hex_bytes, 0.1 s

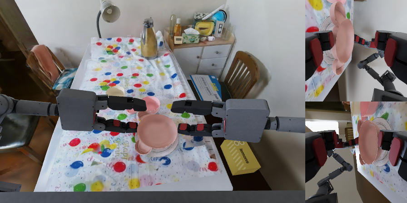R 104 471 372, -91 28 29, 27 96 -8, 106. L -59 475 383, 95 29 13, 29 -96 3, 106. Base. Head 0 45. Camera 604, 0 71 70, 100 0 0

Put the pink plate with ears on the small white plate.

80283380D8008008000008007D1812800800800000800800800800800
